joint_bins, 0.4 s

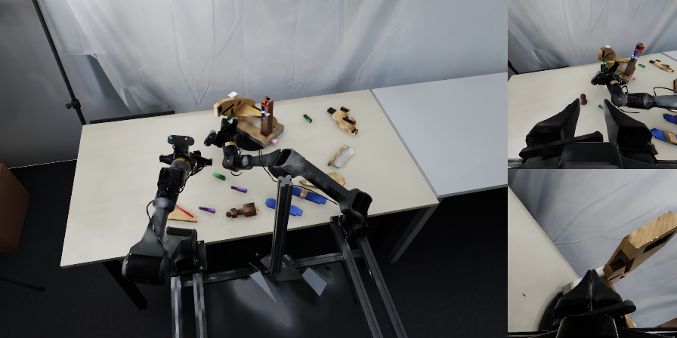R joints 51 158 -117 63 -62 -107, 531 85 114, 100 0 8, -8 -46 89, 0. L joints -17 41 -33 3 27 -4, 245 226 263, 83 -22 -51, -27 -96 -2, 37. Camera -560 166 1146, 62 -12 -78, -18 -98 0

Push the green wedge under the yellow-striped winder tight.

130 134 114 140 125 120 0 126 128 128 132 128 123 96
